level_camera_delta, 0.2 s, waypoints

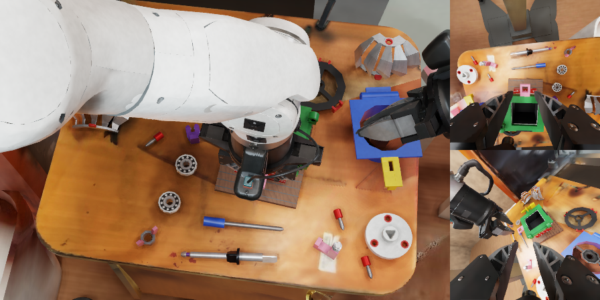R 187 720 330, -77 64 1, 47 56 68, 30. L 47 782 303, 1 100 0, -97 1 23, 41. Camera 924, 0 92 39, 100 0 0

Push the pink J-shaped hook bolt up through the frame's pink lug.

R499506497503493499501 L498476501500500500501
